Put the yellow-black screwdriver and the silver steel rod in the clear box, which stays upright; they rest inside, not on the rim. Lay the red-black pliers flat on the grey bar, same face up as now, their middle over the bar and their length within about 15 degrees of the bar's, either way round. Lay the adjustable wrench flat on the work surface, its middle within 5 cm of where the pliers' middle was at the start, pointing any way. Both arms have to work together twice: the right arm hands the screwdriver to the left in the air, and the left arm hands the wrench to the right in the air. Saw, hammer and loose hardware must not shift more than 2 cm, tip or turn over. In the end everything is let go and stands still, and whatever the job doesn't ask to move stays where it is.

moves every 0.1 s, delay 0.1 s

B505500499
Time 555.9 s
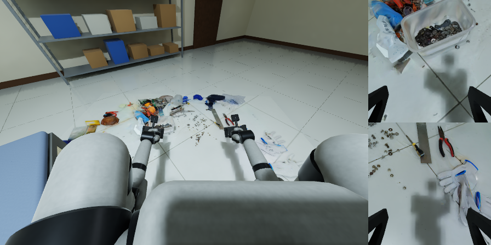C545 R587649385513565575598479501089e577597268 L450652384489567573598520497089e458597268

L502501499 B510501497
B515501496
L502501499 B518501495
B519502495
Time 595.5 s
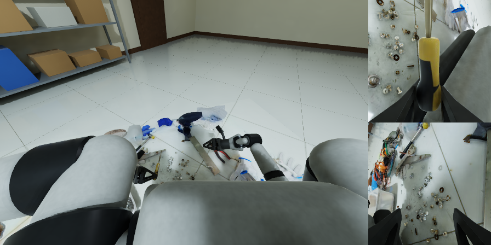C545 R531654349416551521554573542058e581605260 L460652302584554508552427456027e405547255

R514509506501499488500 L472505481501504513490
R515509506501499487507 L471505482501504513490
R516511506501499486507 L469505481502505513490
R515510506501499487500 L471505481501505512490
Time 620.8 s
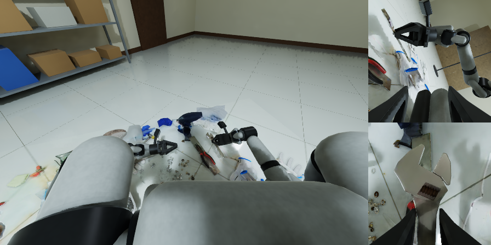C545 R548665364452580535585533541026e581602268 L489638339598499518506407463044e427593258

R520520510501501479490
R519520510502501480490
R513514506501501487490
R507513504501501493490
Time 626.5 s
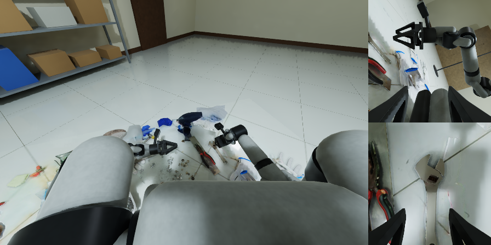C545 R556667363485591537592499540048e580602269 L489638339598499518506407463044e427593258

hold
hold
hold
hold
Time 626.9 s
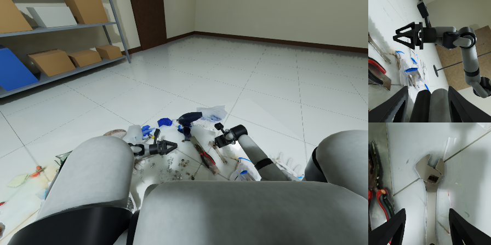C545 R556667363485591537592499540048e580602269 L489638339598499518506407463044e427593258

hold
hold
hold
hold
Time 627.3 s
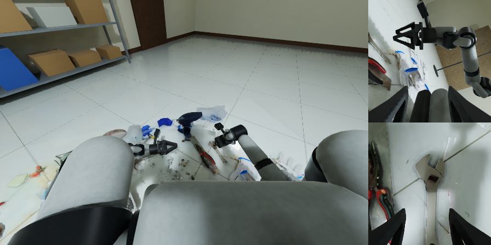C545 R556667363485591537592499540048e580602269 L489638339598499518506407463044e427593258

done
